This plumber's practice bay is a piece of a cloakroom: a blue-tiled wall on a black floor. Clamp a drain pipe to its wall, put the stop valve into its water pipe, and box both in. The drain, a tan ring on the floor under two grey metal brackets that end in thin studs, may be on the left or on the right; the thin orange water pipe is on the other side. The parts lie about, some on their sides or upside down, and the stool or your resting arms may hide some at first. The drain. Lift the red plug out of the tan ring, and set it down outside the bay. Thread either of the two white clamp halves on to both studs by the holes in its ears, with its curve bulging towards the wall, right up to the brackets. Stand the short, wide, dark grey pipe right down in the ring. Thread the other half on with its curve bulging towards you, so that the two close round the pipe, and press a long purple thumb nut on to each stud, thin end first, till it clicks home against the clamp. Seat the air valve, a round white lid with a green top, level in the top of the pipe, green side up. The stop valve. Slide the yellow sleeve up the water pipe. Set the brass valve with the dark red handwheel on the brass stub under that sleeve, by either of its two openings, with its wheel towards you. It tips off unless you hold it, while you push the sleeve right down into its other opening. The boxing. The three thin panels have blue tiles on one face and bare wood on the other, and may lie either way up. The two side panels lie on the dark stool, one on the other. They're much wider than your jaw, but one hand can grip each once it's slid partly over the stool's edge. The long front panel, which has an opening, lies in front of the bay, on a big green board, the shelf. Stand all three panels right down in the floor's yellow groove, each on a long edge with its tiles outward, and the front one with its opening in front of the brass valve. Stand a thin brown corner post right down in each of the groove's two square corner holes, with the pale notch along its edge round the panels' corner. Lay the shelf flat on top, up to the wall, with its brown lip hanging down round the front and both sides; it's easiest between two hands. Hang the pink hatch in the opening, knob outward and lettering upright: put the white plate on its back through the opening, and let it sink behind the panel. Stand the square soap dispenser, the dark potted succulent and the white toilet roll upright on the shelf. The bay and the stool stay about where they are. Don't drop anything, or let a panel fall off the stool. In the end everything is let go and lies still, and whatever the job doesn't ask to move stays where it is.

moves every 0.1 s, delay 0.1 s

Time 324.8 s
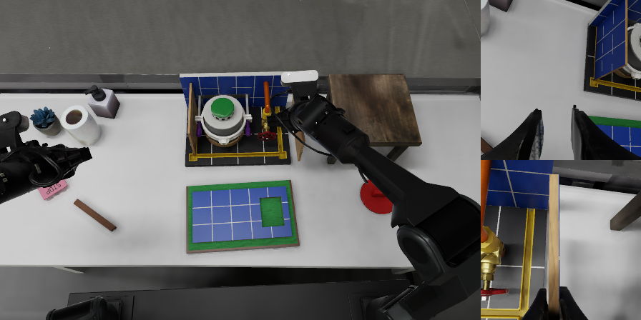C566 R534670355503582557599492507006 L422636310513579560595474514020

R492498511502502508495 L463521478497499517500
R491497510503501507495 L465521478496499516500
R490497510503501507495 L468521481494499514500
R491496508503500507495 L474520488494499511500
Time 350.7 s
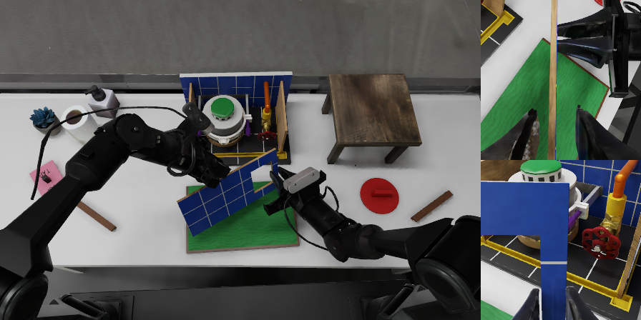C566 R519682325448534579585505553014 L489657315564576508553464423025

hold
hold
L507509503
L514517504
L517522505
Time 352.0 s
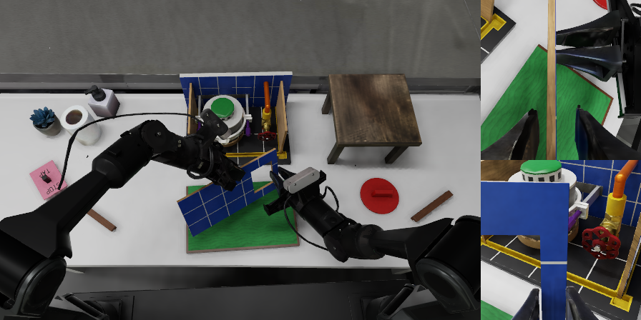C566 R519682325448534579585505553014 L497665316566575508552463423025

L506512501
L505510501
L503508501
L501506500
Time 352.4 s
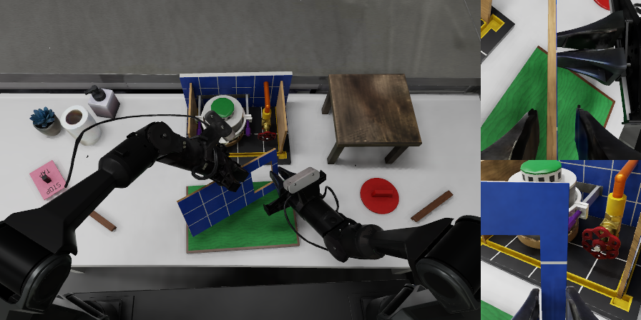C566 R519682325448534579585505553014 L498667317566575507552463423025

L500505500500500501475
L500504500500500501475
L500504500500500501489
L500503500500500501495
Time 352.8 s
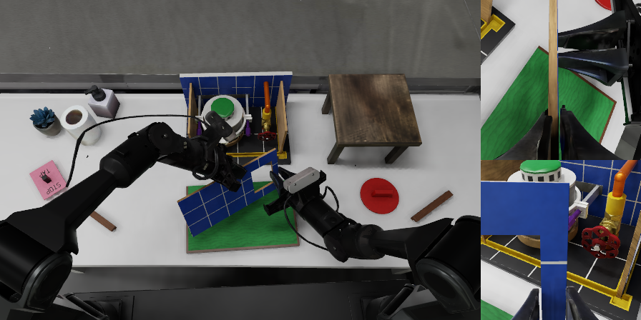C566 R519682325449534579585505553015 L499668317566575508552463423006

L500503500500500501495
L500503500500500501495
L500502499
L500502499
L500502499
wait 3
R499499500501499500516
R499499500501499500516
R499499500501499500512
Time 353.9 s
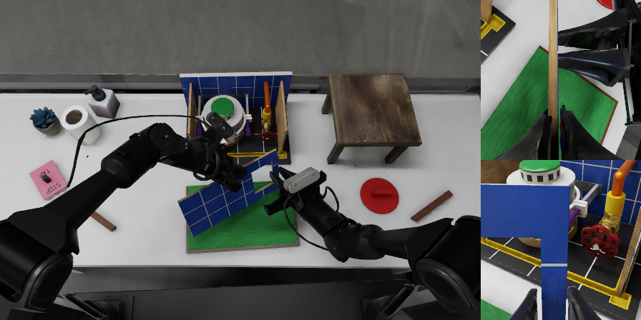C566 R519682325449534579585505553017 L499668317565575508552464423006

R501503500 L499495502
R501504500 L499493503
R501504499 L499493503
R501504500 L500494503
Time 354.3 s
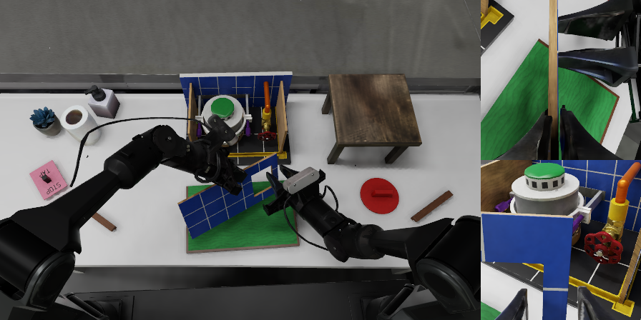C566 R518681325447532579584505554029 L499670316564577507551464422006

R501503500 L500494502
R506500491 L500494502
R512496483 L500496501
R524489481498504498500 L500497501
R533486483496507497500
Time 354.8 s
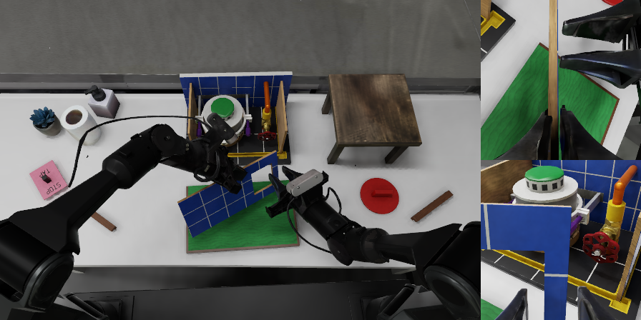C566 R520679323447531579584505554029 L499669316564576508552464422006

R527492489496506496500
R526493500494507495500 L502500502502503500495
R528491512492509494500 L504499505505506501495
R531486519491511493500 L505500507507509502495
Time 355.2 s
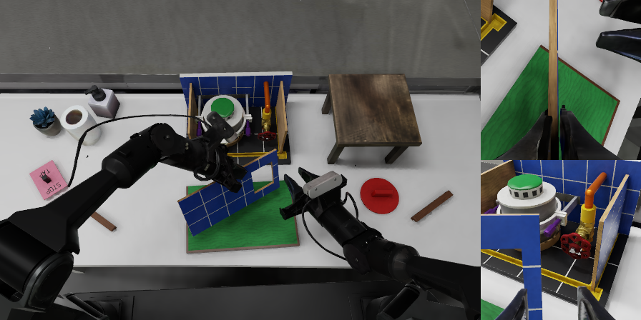C566 R529673321454534582588505547029 L499668317565576509551465422006

R523490514493508495500 L503503505505508502495
R524490509491507496500 L503505504506510504495
R529488507490507497500 L503505505507512504495
R533483508488507497500 L504505507509514504495
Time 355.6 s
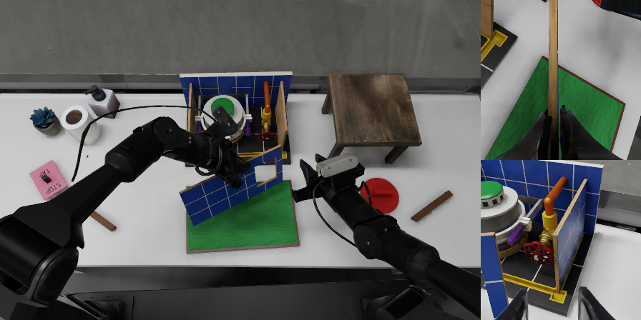C566 R538666326464541584593504537029 L501667320565575509545471416006

R524489505490504498500 L503505505507511504495
R525492500490504498500 L503505505508511504495
R531493497489505498500 L504504506508512504495
R537490496488506497500 L505504508510514504495
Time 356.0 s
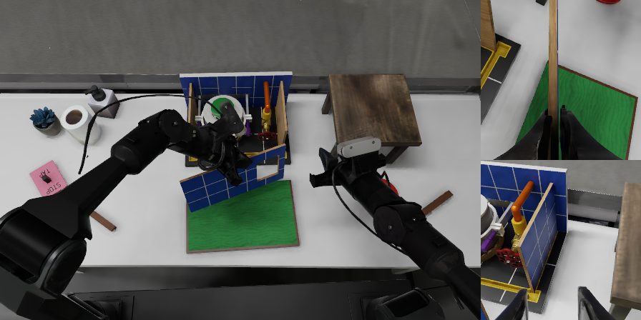C566 R546660329470547583595506530029 L502667322564576508538478410006

R525495496490503498500 L503504505507511503495
R524497492490504499500 L502504504507510503495
R528496488489505499500 L503504505508511504495
R534493485487507499500 L504503506509512504495
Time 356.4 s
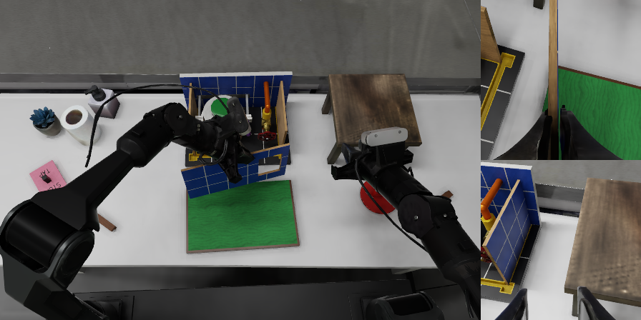C566 R558655328479554581597505522029 L503667325563577507527487405006

R524497488489505499500 L502503504507510503495
R522498484489505500500 L502503503506509503495
R525498479488507500500 L503503503506509503495
R530496475487508500500 L503503505507509503495
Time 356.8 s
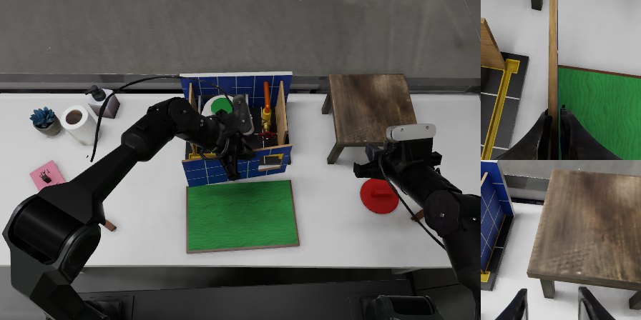C566 R569650325487560579599502514029 L504667327562578506518493402006

R520500481488506501500 L502503503506507503495
R518501478488506502500 L502503502505507502495
R519500473487507502500 L502503501505507502495
R523498467486509502500 L503502501505507502495
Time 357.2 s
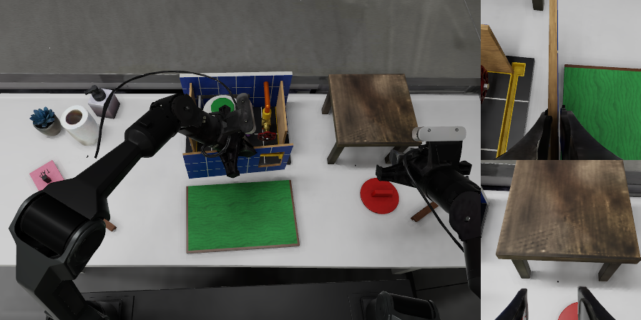C566 R579646318496566575600501504029 L504667329561579506512498401006

R514501475488506502500 L502502501504506502495
R511502473487506502500 L501502502504505502495
R512502468486508503500 L501502503503505502495
R515500462485510503500 L501503504504505502495
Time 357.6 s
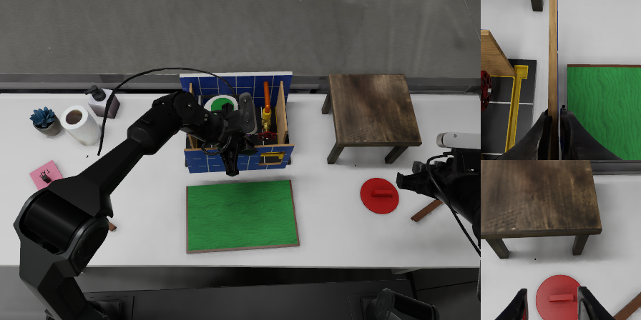C566 R586643310506572569600497494029 L505668330561579506508501400006

R509504471488507504500 L500502503503504502495
R501508484491503505500 L499503505503503502495
R496510494493499506500 L499504508502502501495
R494510498494498506500 L499505510502502501495
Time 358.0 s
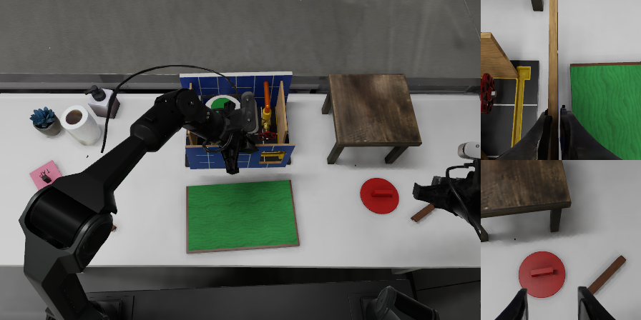C566 R591640301514576564599496484029 L505668332560580506505503400006

R493510499494498505500 L499506511
R493510499494498506500 L499505511
R493510499494498506500 L499504510
R494508499496499505500 L499503509
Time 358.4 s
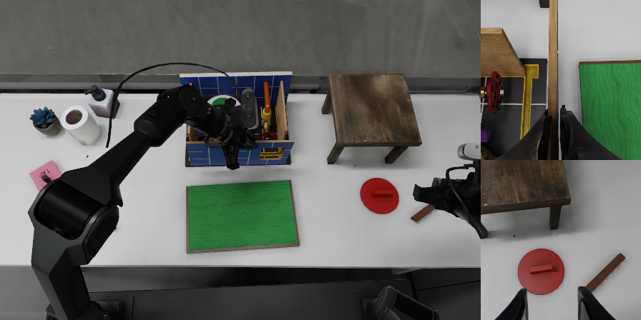C566 R591641301513576563599495485029 L505670335560580505505503400006

R496506500497499504500 L499502509
R498505501498500503500 L499502509
R499504501 L499502509
R500502501 L499502509
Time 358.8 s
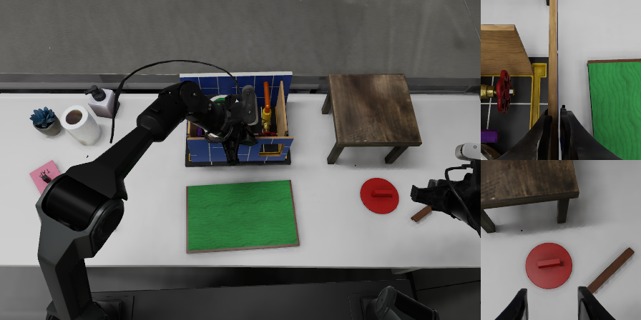C566 R590642300510578561599499486029 L505672338560580505505503400006

L499502508501502500495
L498502508
L498501508
L499499506
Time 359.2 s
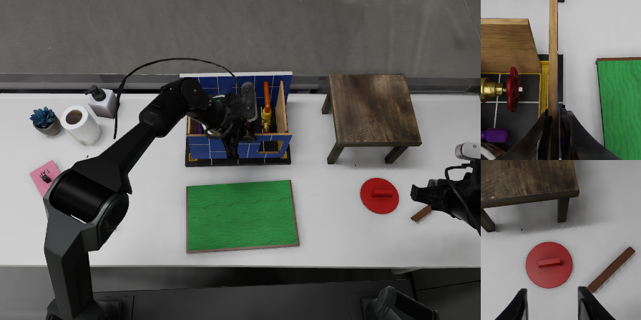C566 R590642301510579561599499486029 L505674341560580505505502400006

L500499505501501500495
L500499505
L500499504
L499497503
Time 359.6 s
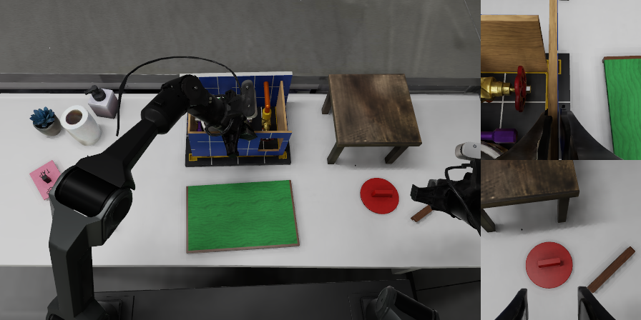C566 R590642301510579561599499486029 L505675344560580505505502400006

L499496501
L499495500
L499495499
L499495499
L499495500
L499496500
L499496500
L500496500
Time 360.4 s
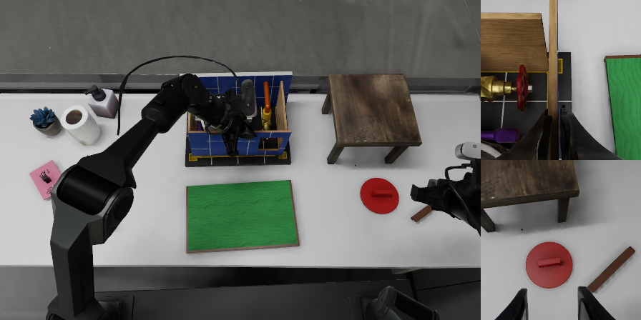C566 R590642301510579561599499486029 L505675344560580505505502400006

L500498500
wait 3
L500502502
L500504503499501500495
L500504503
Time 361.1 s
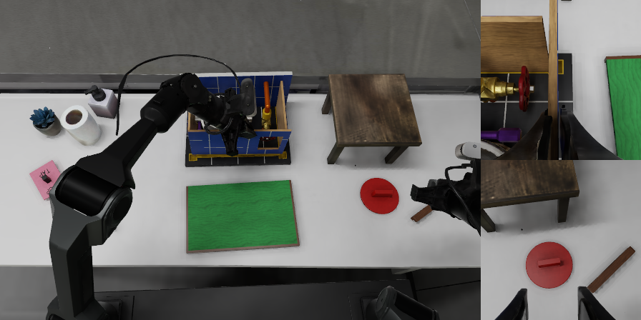C566 R590642301510579561599499486029 L505675344560580505504503400006

L500505502
L500506501
L500505501
L500505501
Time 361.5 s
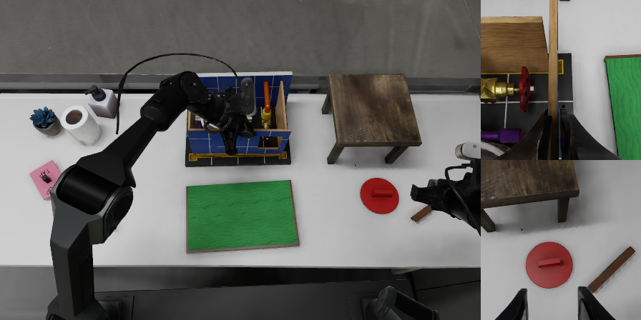C566 R590642301510579561599499486029 L505674345560580504503503400006

L501505501
L501504501
L500502501
hold
hold
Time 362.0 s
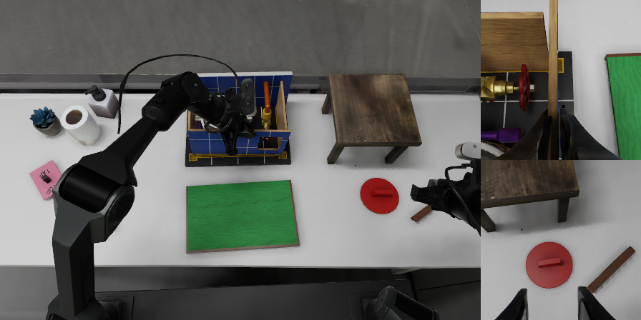C566 R590642301510579561599499486029 L505676345560580504503502400006

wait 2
L501501500
hold
L501504500
L501507500
L500508500499500499495
L499510500
L498509501499499497495
L498508502498499497495
